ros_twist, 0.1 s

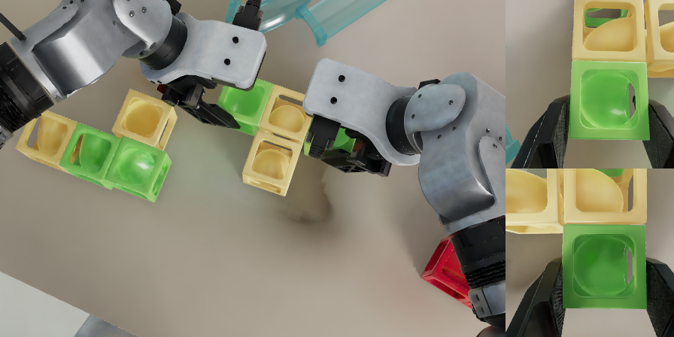R 313 -23 27, -3 50 -86, 100 5 -1, 45. L 308 72 29, 3 -62 -79, -100 -7 1, 45. Camera 126 -17 678, 19 8 -98, 39 -92 0

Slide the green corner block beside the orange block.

right_twist: {linear: {x: 0.003, y: -0.019, z: 0.009}, angular: {x: 0.04, y: 0.02, z: 0.01}}
right_gripper: {position: 0.000}
left_twist: {linear: {x: 0.000, y: 0.000, z: 0.000}, angular: {x: 0.00, y: 0.00, z: 0.00}}
left_gripper: {position: 0.000}
